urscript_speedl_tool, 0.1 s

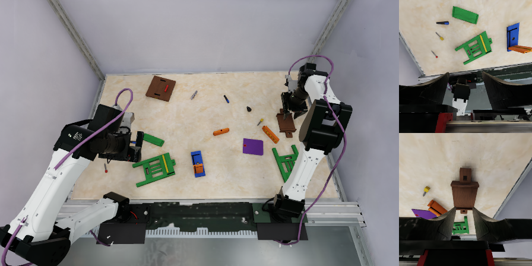R 397 795 523, 0 99 17, 100 -1 3, 43. L -274 656 276, 5 92 39, 99 0 -14, 87. Camera 862, -2 88 48, 100 3 0

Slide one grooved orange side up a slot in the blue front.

speedl(in_tool([-0.053, -0.110, -0.036, 0.09, -0.02, -0.62]), a=5) # right
rq_move(174) # right
speedl(in_tool([0.000, 0.000, 0.000, 0.00, 0.00, 0.00]), a=5) # left
rq_move(1) # left
